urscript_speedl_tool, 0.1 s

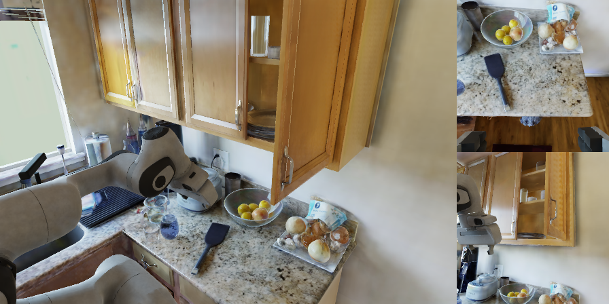R -104 508 794, 28 91 31, 79 -3 -61, 76. Camera 938, 0 40 92, 100 0 0

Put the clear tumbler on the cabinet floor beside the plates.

speedl(in_tool([-0.011, -0.124, 0.082, 0.00, 0.07, 0.02]), a=5)
rq_move(1)
